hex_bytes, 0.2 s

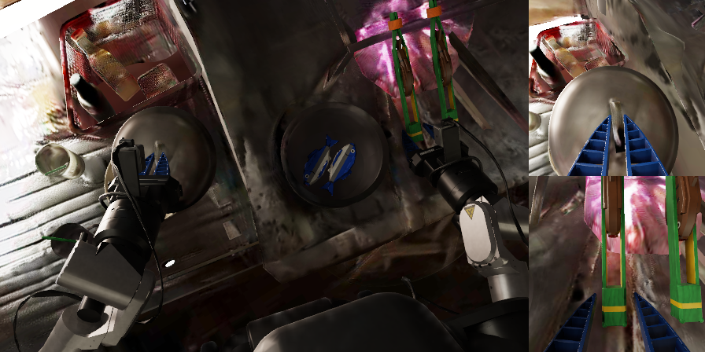R 341 986 306, -26 57 78, 95 -1 32, 47. L -199 826 203, 7 62 78, 99 -12 1, 15. Camera 1001, 0 98 20, 100 0 0

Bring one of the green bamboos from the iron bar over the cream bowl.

808803805804820811F5794FA1D73E69B88A93DFFF
